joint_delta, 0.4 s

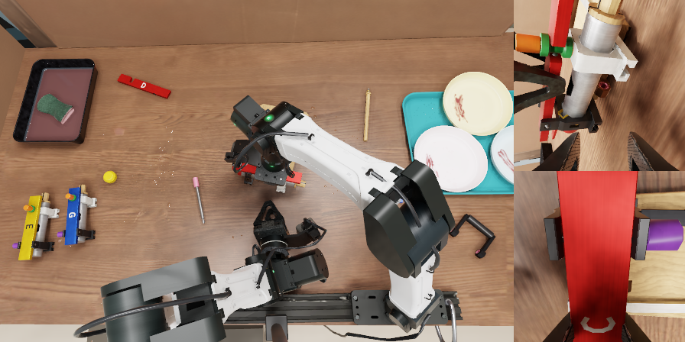R joints 41 120 95 -64 0 -35, 303 14 84, 1 1 -100, 97 -24 1, 26. L joints -74 100 32 5 -64 19, 219 22 65, 92 5 -40, -38 -21 -90, 30. Camera 63 38 795, 33 2 -95, -2 -100 -3

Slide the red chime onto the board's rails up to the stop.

R489523527484500493474 L500500500500500500501
